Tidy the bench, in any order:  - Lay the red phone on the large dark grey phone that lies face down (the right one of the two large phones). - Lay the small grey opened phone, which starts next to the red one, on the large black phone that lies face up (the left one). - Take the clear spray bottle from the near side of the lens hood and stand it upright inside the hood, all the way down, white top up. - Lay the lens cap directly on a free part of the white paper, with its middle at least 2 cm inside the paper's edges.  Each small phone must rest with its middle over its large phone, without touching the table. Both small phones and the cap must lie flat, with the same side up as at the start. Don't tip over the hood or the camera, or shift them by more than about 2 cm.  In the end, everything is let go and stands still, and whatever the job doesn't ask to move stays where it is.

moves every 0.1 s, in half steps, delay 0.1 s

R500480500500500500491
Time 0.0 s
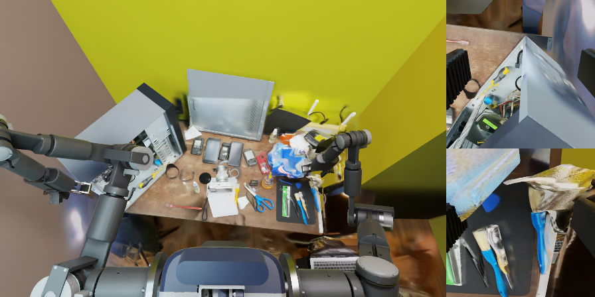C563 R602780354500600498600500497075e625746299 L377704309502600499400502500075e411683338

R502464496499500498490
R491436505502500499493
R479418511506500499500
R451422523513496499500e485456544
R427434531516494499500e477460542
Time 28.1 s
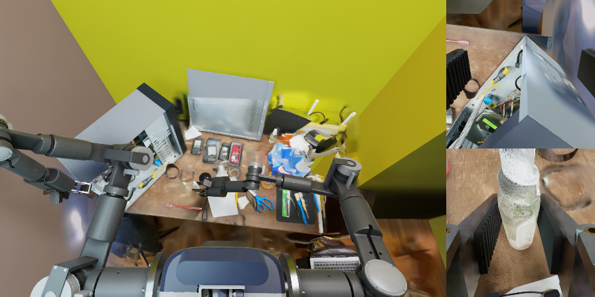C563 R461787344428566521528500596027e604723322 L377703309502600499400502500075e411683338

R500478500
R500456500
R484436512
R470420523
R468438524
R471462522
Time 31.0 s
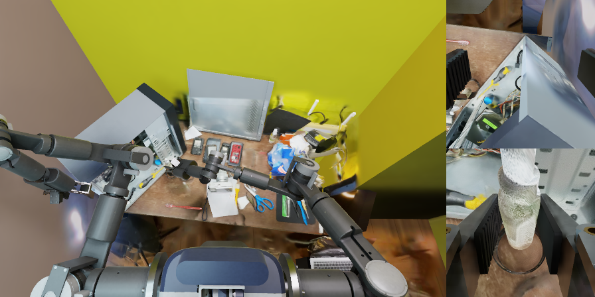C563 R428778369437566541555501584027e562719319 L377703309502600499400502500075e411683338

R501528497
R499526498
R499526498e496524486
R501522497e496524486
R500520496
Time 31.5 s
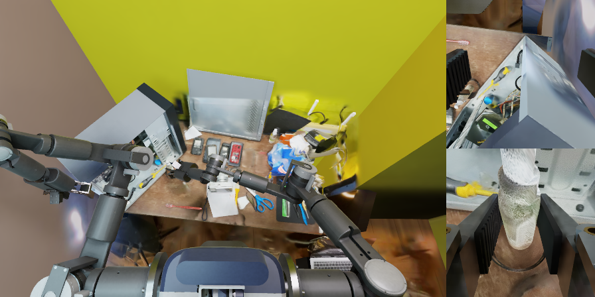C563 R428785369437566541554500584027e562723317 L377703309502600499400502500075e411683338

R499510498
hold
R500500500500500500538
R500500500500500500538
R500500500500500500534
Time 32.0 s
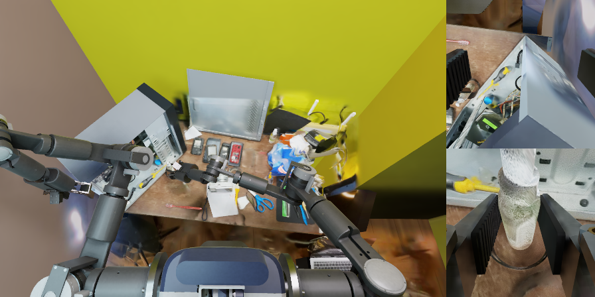C563 R429787369437567540555501584039e562725316 L377703309502600499400502500075e411683338

R500500500500500500515
hold
hold
hold
hold
R511486491500500500513
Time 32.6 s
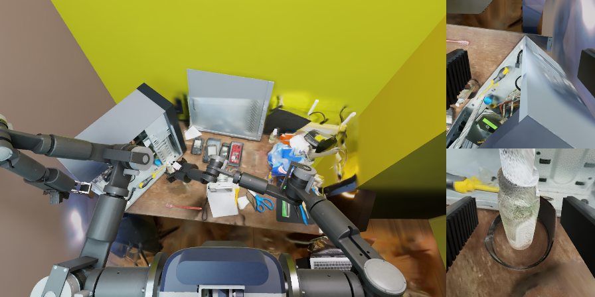C563 R429787369437567541555501584062e562725316 L377703309502600499400502500075e411683338

R526474484500500500513
R545458482496500493510
R562448483491502485500
R565444491487502480500
R562446497485502476500
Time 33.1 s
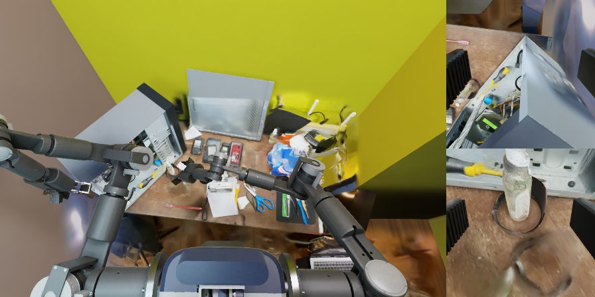C563 R439779363443574537555501583074e568720321 L377703309502600499400502500075e411683338

R545458501491502482500
R524468501496500490500
R513484502
R502494503
hold
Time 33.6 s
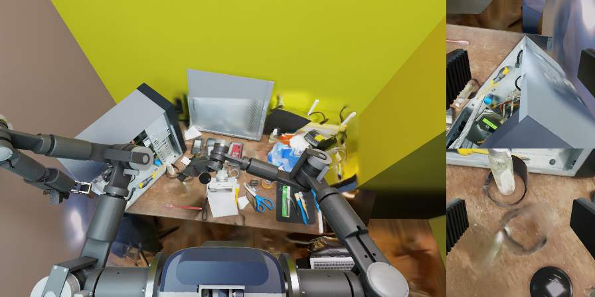C563 R448771363453582532556500583074e568710325 L377703309502600499400502500075e411683338

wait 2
R530528503494502490500e499502498
R598586499480506468500e501508497
R642614486467506454500e500512496
R617586480471504464500e500512496
R549534491489504486500e501506497
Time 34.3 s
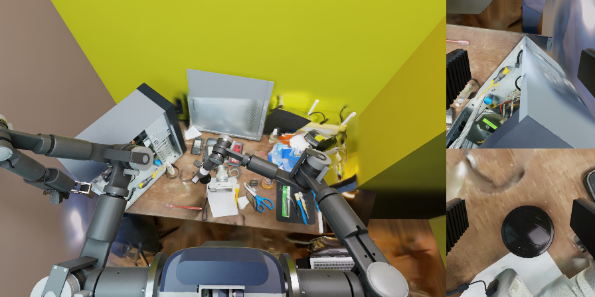C563 R469788361475595518558499581074e568712324 L377703309502600499400502500075e411683338

R509506499
hold
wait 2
R499512498
R497524499
R499522498
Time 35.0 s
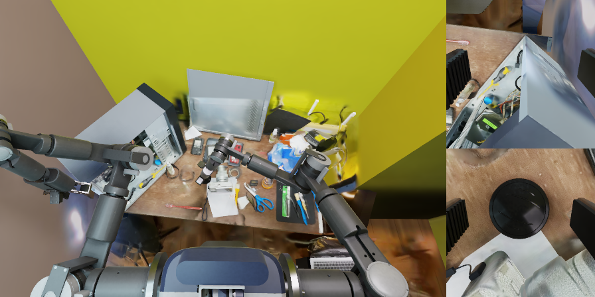C563 R472792360478596516559500581074e568713324 L377703309502600499400502500075e411683338

R499522498
R499526498
R501522497
R501520497
R499524498
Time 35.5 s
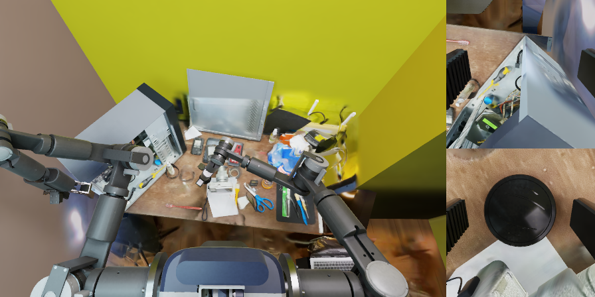C563 R472798360478596516559500581074e568716322 L377703309502600499400502500075e411683338

R499524498
R502522499
R502512499498500501495
R500504500498500501495
R500500500500500500495
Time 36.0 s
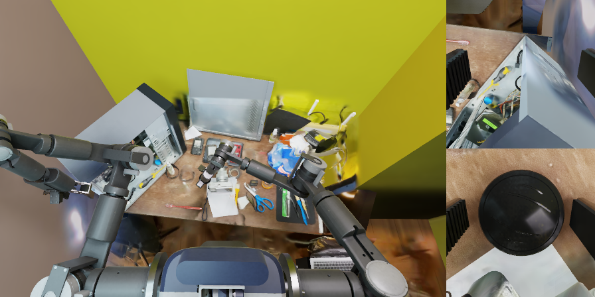C563 R472802360478596515559500581072e567718321 L377703309502600499400502500075e411683338

R500500500500500500491
R500500500500500500491
R500500500500500500491
R500500500500500500491
R500500500500500500495
